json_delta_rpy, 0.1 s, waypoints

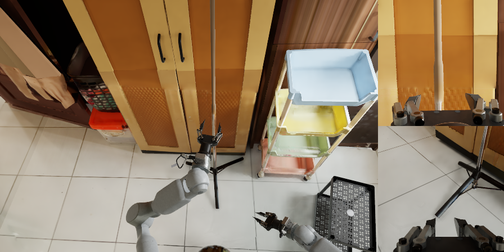R 400 -210 337, 45 65 -62, 82 -57 0, 28. L 683 26 825, 98 -18 -1, -18 -98 0, 69. Camera -6 -2 1839, 55 11 -83, 7 -99 -9

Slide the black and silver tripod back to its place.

{"right": {"position": {"x": 0.9, "y": 0.3, "z": 0.7}, "rotation": {"roll": -0.1, "pitch": 0.0, "yaw": -0.2}, "grip": 0.30}, "left": {"position": {"x": 0.4, "y": 1.5, "z": 1.8}, "rotation": {"roll": 0.2, "pitch": -0.1, "yaw": 0.2}, "grip": 0.72}}
